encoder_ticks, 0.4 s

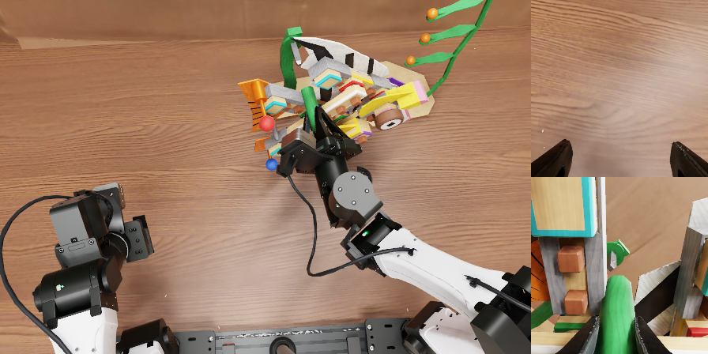R joints 39 83 33 48 29 -49, 379 -59 268, 99 16 3, 8 -63 77, 22. L joints 14 48 44 -56 2 2, 214 294 177, 48 8 -87, 17 -98 0, 61. Camera 44 46 888, 34 -2 -94, -6 -100 0
2495,2988,2423,2599,2376,1488,22,2203,2595,2552,1412,2068,2072,61

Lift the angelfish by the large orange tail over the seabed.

2474,3054,2458,2627,2361,1476,0,2203,2595,2552,1412,2068,2072,60
